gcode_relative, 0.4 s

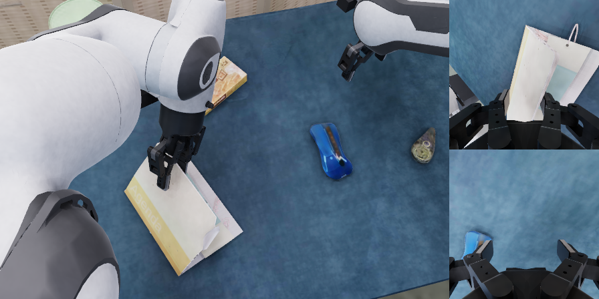R 619 -394 122, 0 1 -100, 39 -92 -1, 85. L 465 26 111, -43 28 -86, 56 -67 -50, 42. Camera 119 3 859, 45 -10 -89, -21 -98 0

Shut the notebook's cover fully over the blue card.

T1 G91 G1 X0.3 Y-0.1 Z0.9
T2 G91 G1 X11.0 Y-29.4 Z-36.6 A13.2 B5.0 C6.1 S42.0
